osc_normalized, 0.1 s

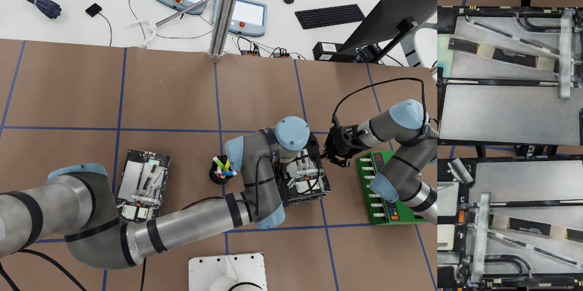R 418 -323 188, -4 25 -97, 99 13 0, 0. L 393 -153 172, 3 -24 -97, -99 -14 0, 88. Camera 149 195 980, 36 -18 -92, -7 -98 17

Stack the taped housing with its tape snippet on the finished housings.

[-0.010, 0.075, 0.054, -0.001, -0.007, -0.010, 0.99, -0.001, 0.075, 0.053, 0.000, 0.000, -0.012, -1.00]
